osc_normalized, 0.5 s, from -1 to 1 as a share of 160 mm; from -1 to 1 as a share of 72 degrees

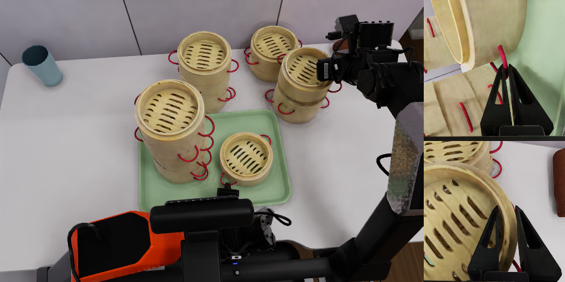R 453 -325 159, 73 10 -67, 14 -99 0, 15. L 198 -51 34, 86 -13 -50, -48 12 -87, 4. Camera -31 -15 832, 41 -1 -91, -7 -100 -2

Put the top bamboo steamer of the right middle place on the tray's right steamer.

[-0.493, 0.481, 0.008, 0.012, -0.036, 0.083, 1.00, 0.000, 0.000, 0.000, 0.000, 0.000, 0.000, 1.00]
